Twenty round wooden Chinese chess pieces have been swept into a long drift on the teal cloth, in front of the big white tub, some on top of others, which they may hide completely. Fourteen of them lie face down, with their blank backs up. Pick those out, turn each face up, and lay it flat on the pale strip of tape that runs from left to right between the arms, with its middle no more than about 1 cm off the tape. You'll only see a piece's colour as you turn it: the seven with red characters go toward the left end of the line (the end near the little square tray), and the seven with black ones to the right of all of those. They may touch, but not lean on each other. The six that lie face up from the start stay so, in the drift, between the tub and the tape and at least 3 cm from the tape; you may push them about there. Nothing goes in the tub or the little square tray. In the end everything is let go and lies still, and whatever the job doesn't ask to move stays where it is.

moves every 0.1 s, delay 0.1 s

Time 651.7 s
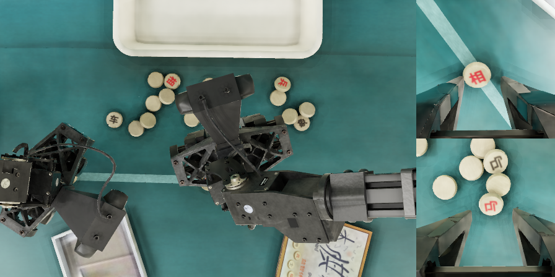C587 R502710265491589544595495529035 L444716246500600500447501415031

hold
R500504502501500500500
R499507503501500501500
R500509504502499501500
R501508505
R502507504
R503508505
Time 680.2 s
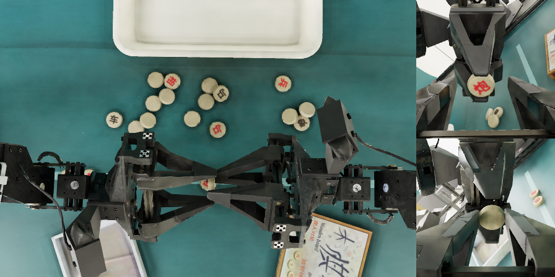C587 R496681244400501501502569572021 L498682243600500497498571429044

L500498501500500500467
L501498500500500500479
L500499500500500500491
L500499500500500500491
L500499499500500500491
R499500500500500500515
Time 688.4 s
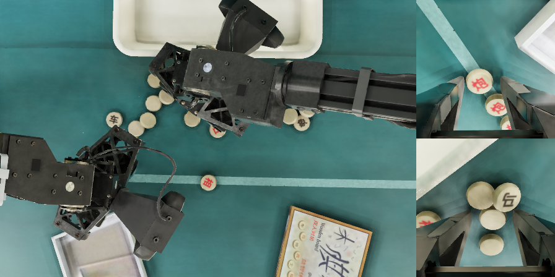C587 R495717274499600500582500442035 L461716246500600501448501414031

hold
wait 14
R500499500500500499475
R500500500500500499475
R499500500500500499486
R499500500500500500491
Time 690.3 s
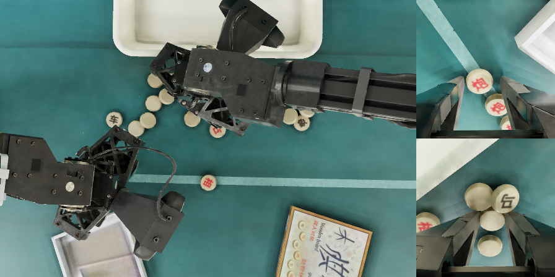C587 R495717274500600500582500442021 L461716246500600501448501414031

R499500500500500500491
R499501500500500500491
R499489499 L500488500
R498478500 L500476500
R497470497503491512490 L502478500
R495462494506482524490 L504486500
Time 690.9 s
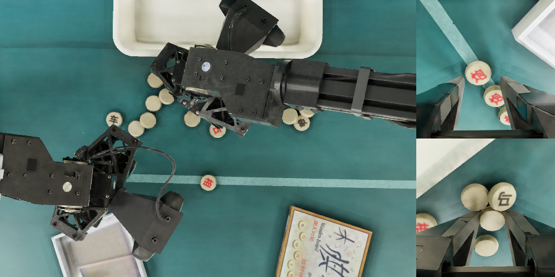C587 R496714274500600500584500445021 L460712246499600501448500414031

R495460488509476530490 L507482499499503487514
R497464483511475531490 L512473499498505475514
R498466477513474531490 L515468499498507468508
R498467475514474531490 L515470500499507467500
R500470475515475530490 L517471500499507467500
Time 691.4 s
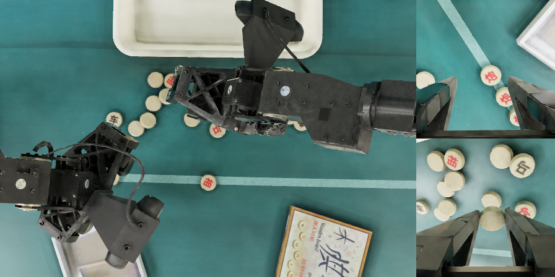C587 R495701269455589507588545485021 L466701245532595497445516418044

R500471474516476530490 L517473500500506467500
R500472473517478531490 L519475500500505467500
R500476479517484527490 L521477500501505467500
R501481481511487521490 L513486501500502478500
R501481479513484522490 L514486501500502478500
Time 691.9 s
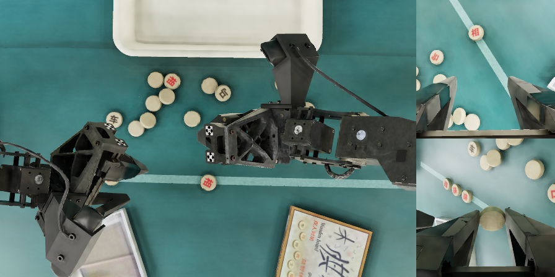C587 R495692260423563508563574522021 L475690244572569493452543424044

R502480474519481526490 L518485501501503474500
R502479470523483530490 L522485501503502469500
R503479470523487532490 L523488502504499468500
R504485474522492530490 L523490503504497468500
R505489478520495528490 L522493502504496468500
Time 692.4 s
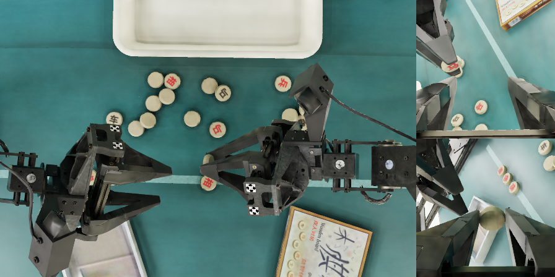C587 R495683249403524502520578560021 L486682243595530493474564427044

R506493483515498522490 L518497502504496472500
R505495488511499517490 L516496502503496476500
R504499493507500509490 L514496501502497485500
R504501497503500504490 L512499500501498493500
R504502499 L510500501
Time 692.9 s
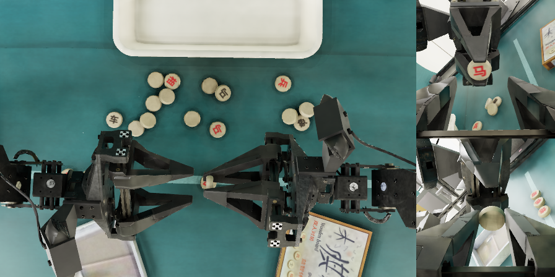C587 R495681244400501502502570572021 L493681243600500497498571429044

R504503498 L509499500
R504503498 L509500501
R503502499 L510501501
R502502498 L510501502
R501501498 L510500502
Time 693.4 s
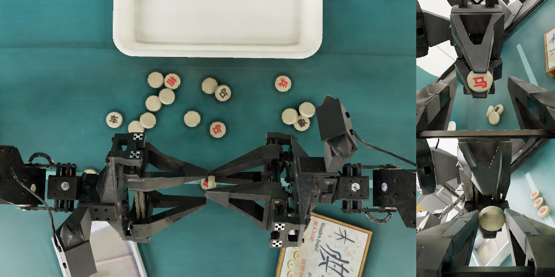C587 R496681244400500501501569572021 L497681242600500497498571429044

L507500502
L504500503
L501500504
L500501504
L501501504
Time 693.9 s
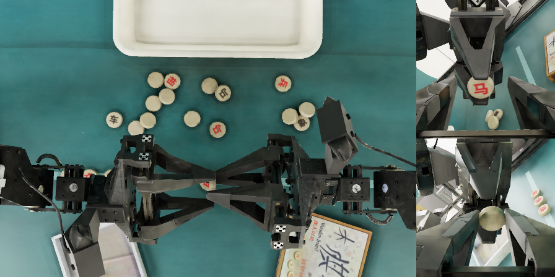C587 R496681243400501501501569572021 L498681242600500497498571429044

L501500504
L501500504
L500500503
hold
hold
hold
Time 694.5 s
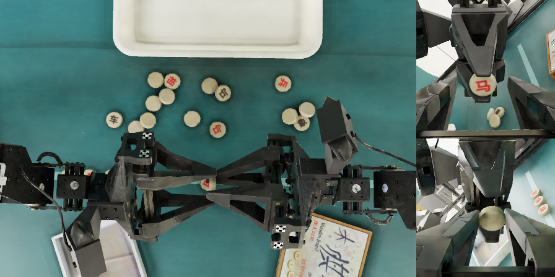C587 R496681243400501501501569572021 L498681243600500498499571429044

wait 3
L500499500500500500467
L499501500500500500467
L499500500500500500479
L500500500500500500491
L500500500500500500491
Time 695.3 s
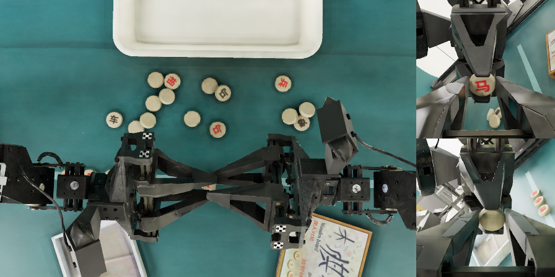C587 R496681244400500501501569572021 L498681243600500498498571429021

L500500500500500500491
R500500500500500499516
R500500500500500500516
R500499501500500500511
R500498501
hold
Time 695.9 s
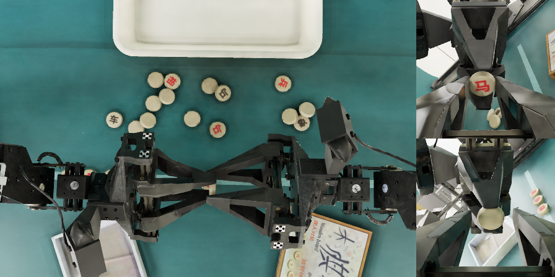C587 R496682243400501501502569572036 L498681243600500498499571429021

R500498502
hold
R516500501 L498500500
R530499501 L496500500
R526499506504500489500 L491504501498502513490
R516500509509499477500 L486508500496503527490
R510503514511498469500 L482509501494503534490
R509507519510498466500 L479512502493503537490
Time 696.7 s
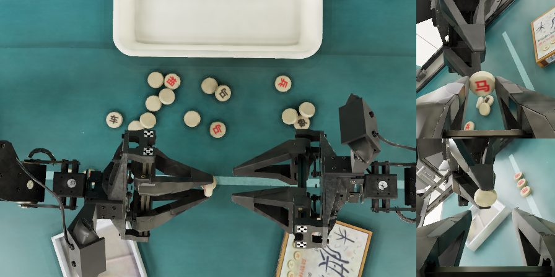C587 R505683246403524501515560578036 L496683243597523495480566427021

R507510520509498466500 L477515502494500538490
R504508519509496467500 L478515502496498537490
R504508519508496467500 L479513500497497536490
R504508523509499470500 L479513501498496536490
R501503516505498479500 L487507500498496523490
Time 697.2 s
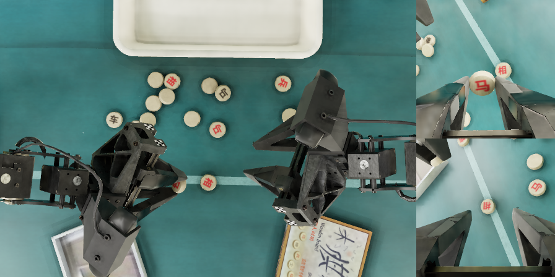C587 R510690254428569504536533587036 L486692244568573494451540423021

R501505513500499478500 L487507500498495523490
R501510514499500473500 L485510500499495528490
R503514518501498468500 L481516500500494534490
R504515519502495466500 L479518499500493536490
R505515519500494466500 L480519499500493529490
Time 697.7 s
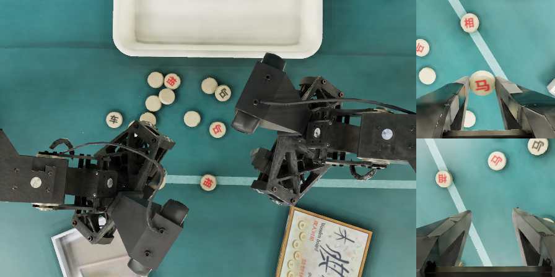C587 R514696260464593503541513590036 L478698245531595498446516417021

R505515517498494467500 L481519499500493522490
R507516516495494467500 L482522499501496516490
R507515516493494468500 L484525498501499512490
R507514512491494468500 L489521498501500508490
R508514511490494468500 L492517498501500506490
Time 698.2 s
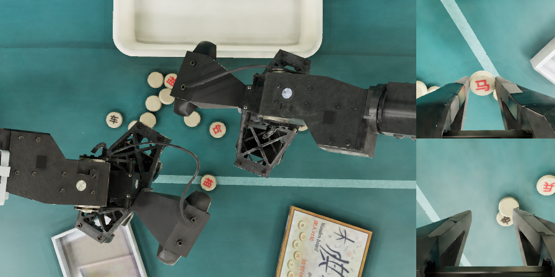C587 R519704266516599494532500595036 L472707246507600500449504414021

R508512508490495472500 L494515498500501505490
R508510506490496477500 L496515497500501504490
R505505504494499487500 L497514498500501503490
R502502503498501495500 L497512498
R499498502 L497510498500501502490
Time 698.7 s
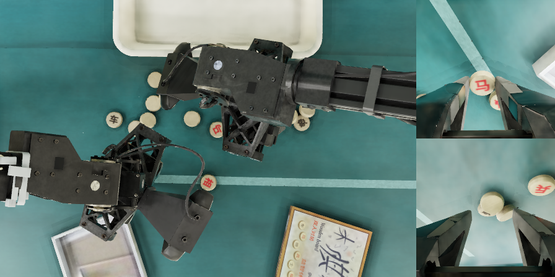C587 R523710269545588486527502596036 L471713246503600500450502414021

R497497500 L496510498500501503490
R498497501 L495508498500501503490
R498497501 L496506498
R498497501 L497504498500501502514
R498497501 L496504498500501502511
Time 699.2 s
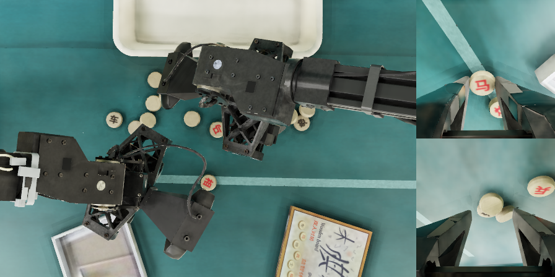C587 R523710269545588486527502596036 L470715246502600500450501414024

R497497500 L496502498500501502507
R498497500 L497501498
R499498501 L497502499
L498501498
L497501499
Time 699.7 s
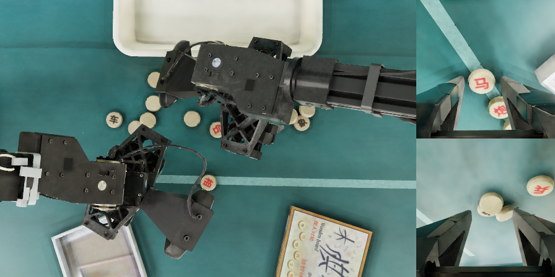C587 R522709269545588485527502596036 L470716246501600500449501414031

L498501499
L499500498
hold
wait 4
R503505499499500500496
R506509498
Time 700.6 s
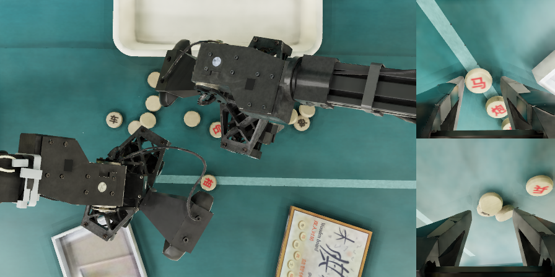C587 R522710269544588485528502596034 L470716245500600500449500414031

R508511497
R510511498
R509510498
R508507499
R508507498
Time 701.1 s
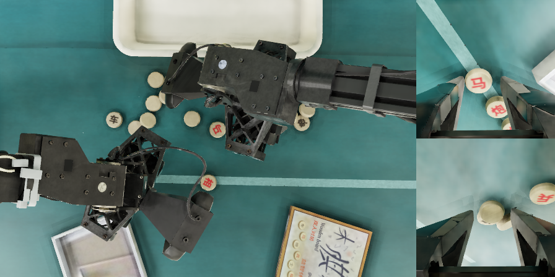C587 R524713268544589485528503596032 L470716245500600500449500414031

R507508498
R507508498
R506506498
R506504498
R505502499
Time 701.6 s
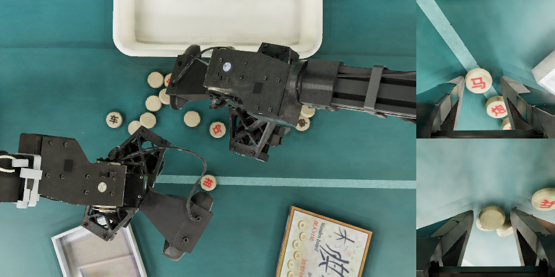C587 R525715268544589485528503596032 L470716245500600500449500414031

R505502499
R505503499
R504502498
R503502498
R502502499
hold
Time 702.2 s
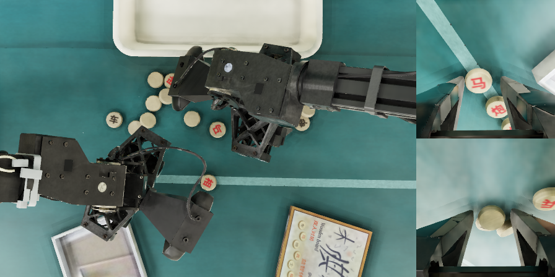C587 R526716268544588484528503596032 L470716245500600500449500414031

hold
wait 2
R500500500500500500479
R500500500500500500479
R501500500500500499488
R500499500500500500491
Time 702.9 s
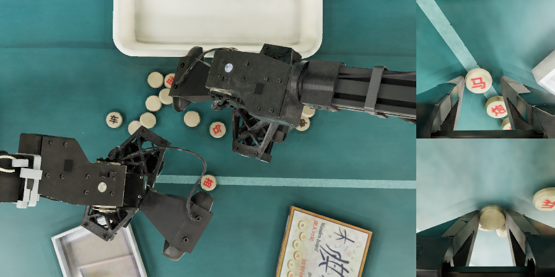C587 R526716268545588484528503596021 L470716245500600500449500414031

R500501500500500500491
R500500500500500500491
R496491502 L500488500
R490481504 L501475500
R486475501505502512490 L501479500
R486473498510506525490 L504487500
R484469494513508533490 L504494499
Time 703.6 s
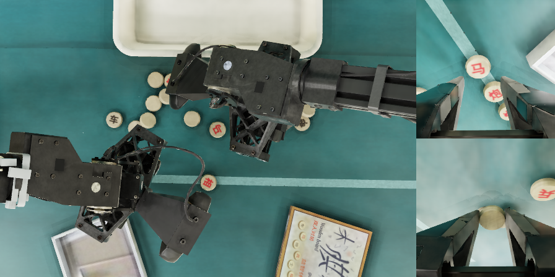C587 R524711268536593487531502595021 L468711245499600501449500414031

R483469489513507536490 L505495499
R482471486511507536490 L508485500499502486514
R481473484509507537490 L510476499499505475514
R480473484505507537490 L509472499499506469508
R479474483503506537490 L508473499499507468500
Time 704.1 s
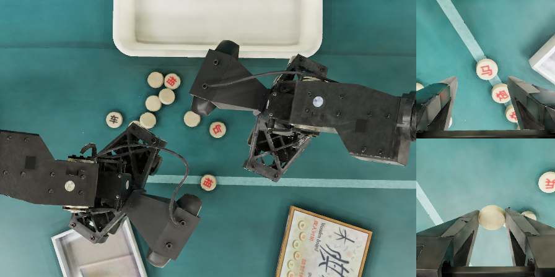C587 R517700263483599501541506591021 L473703245524597499446512416044

R479475481500506538490 L508477499499507469500
R479476480498506538490 L509478498500506469500
R478477479496505538490 L511480499500505468500
R478477479495505538490 L510482499501505468500
R480480485496505534490 L512483499501505468500
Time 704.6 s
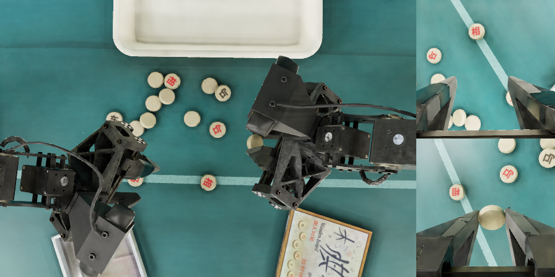C587 R508692255434575503539531587021 L478690244568573494450540423044

R486484488495502525490 L507492500501503480500
R485484484495500526490 L508492500501502480500
R484485480495499531490 L510493500502501476500
R483486478492502535490 L514494501503500471500
R484488481490502535490 L516497501504498470500
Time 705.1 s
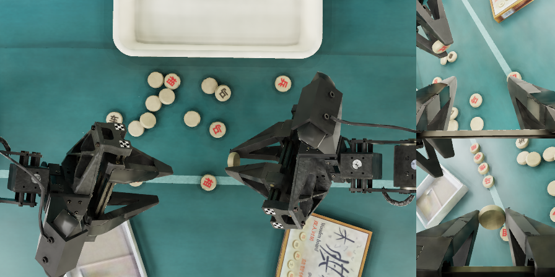C587 R501685249408538502524554581021 L485682244592539492468560427044

R485489482489502533490 L516499500504496470500
R490492486490501527490 L514502501503496473500
R494494489492501521490 L512504501503496476500
R497496493496500512490 L511505501502497486500
R497497496498499506490 L510504500500498494500
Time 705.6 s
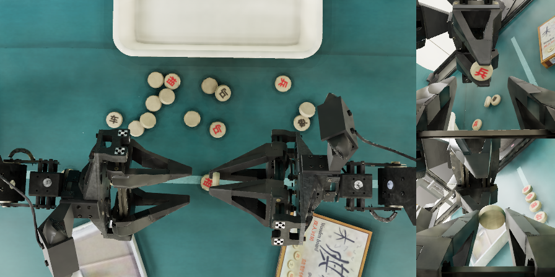C587 R497682244400503502504569573021 L492680243600500497498571430044

R497497497 L508505500
R497497497 L507506500
R497497498 L507507500
R497497498 L509507500
R498498499 L509508501
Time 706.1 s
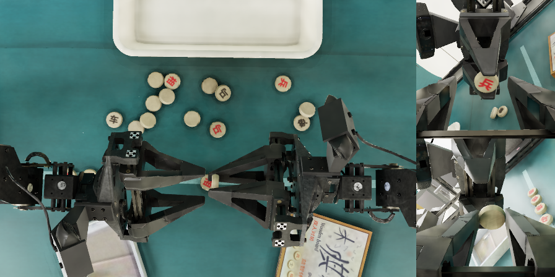C587 R496682244400502501502569572021 L496679243600498498500571429044

L509507501
L506507502
L503507501
L500507503
L499508502
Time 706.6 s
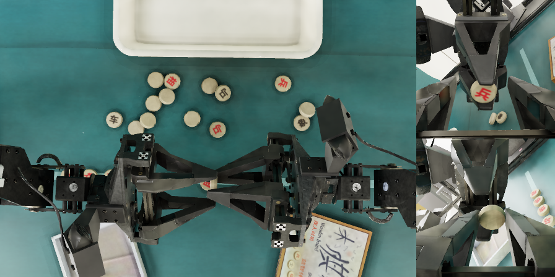C587 R496681244400501501501569572021 L499679242600498498499571429044

L499508503
L499508503
L499505503
L500503502
L499502501
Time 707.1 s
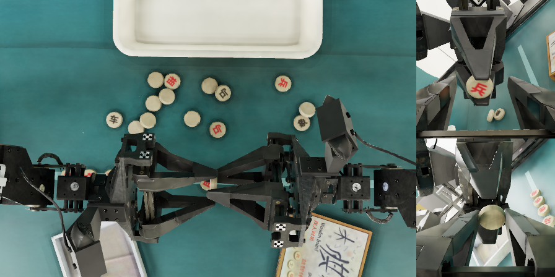C587 R496681244400501501501569572021 L499681243600500498499571429044

hold
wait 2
L500500502
L501500503
L501500503500500500467
L500500501500500500467
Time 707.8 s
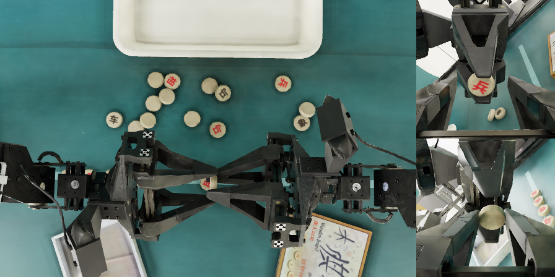C587 R496681244400501501501569572021 L499681244600499498499571429032

L500500500500500501479
L500499499500500501491
L500500499500501500491
L500499499500501500490
R500500500500501500516
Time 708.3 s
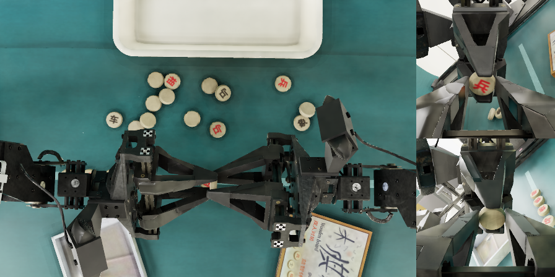C587 R496681244400501501501569572021 L499681244600500498499571429021

R500500500500500500516
R500500500501500500511
R500500499
hold
hold
hold
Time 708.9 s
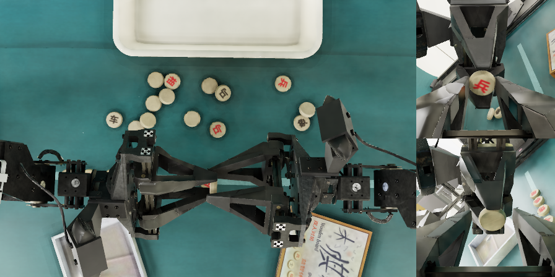C587 R496681244400501501501569572035 L499681244600500497498571429021

R515500500 L498498500
R530500499 L496499499
R536502510496504488500 L493502499498501513490
R533505521491508477500 L490507499496503526490
R531511531487511470500 L488510499495503534490
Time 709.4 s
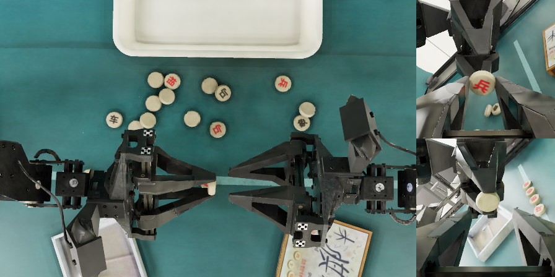C587 R505682245401513504512571570035 L498681243599513496488568428021

R532517536485513468500 L486515501495503536490
R533523539482515468500 L485516501495501537490
R533526536481516468500 L487514501496498536490
R530527533479515469500 L488514500498496536490
R526524530478515471500 L488514500498496536490
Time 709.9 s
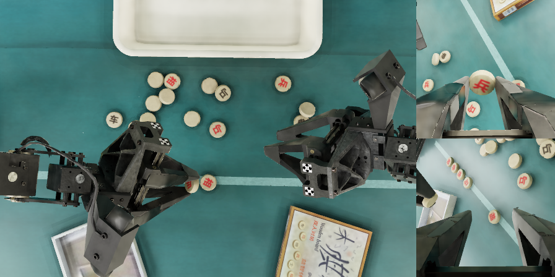C587 R519691260420559512558570542035 L491689244576565494455545423021

R522522528483514474500 L488515499498495536490
R515514518486508481500 L494508498499497522490
R514515515480509481500 L493512498499497523490
R514519515474512478500 L492516498500496529490
R515522517472513475500 L488520497500494535490
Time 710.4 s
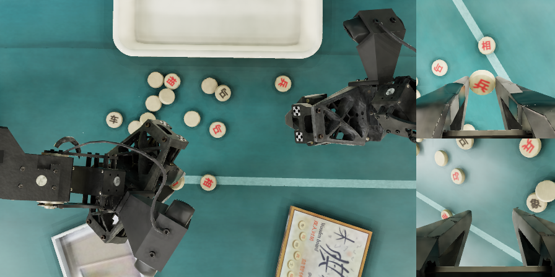C587 R527699268448585502585551514035 L485695245541591497447521418021

R514522514471511474500 L489520497501494529490
R512520511470510475500 L490521497501494523490
R509518506471508478500 L491523498501497516490
R507517504473507480500 L490527497501500513490
R505513502482504486500 L493525497500501509490
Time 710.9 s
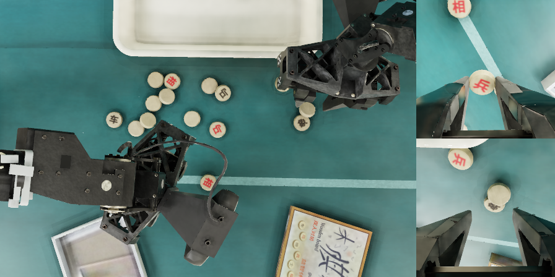C587 R532708272479592468598518488035 L480705246508600500451504413021

R503509501490503493500 L498518496500502505490
R501504501496502497500 L501514496500502503490
R500502501498502498500 L502514496
L502513496
L502512497500502502490
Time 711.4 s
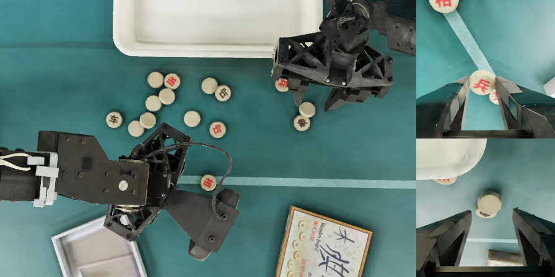C587 R533710272484591462598511486035 L479712246503600501451502413021

L500511496500502502490
L500510496500502502490
L501508497
L501506497500502502490
L500505497500502502514
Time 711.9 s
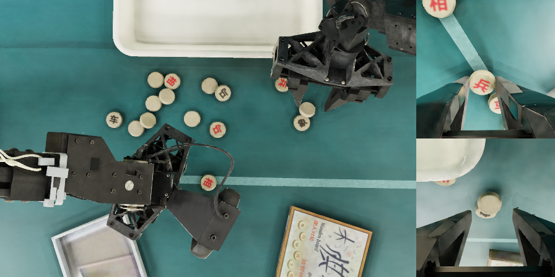C587 R533710273484591461598510485035 L478715246501600501451501413021

L501504497500502501511
L502502496500502500507
L502502496
L502502497
L501502496
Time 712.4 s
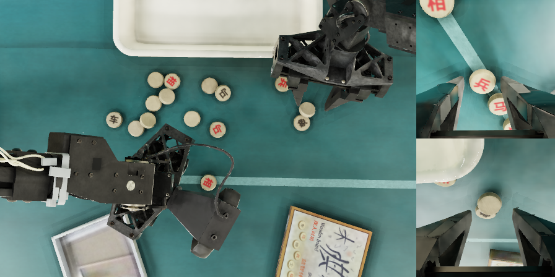C587 R533710273484591461598510484035 L478716246501600501451501413031

L501501497
L500500497
hold
hold
hold
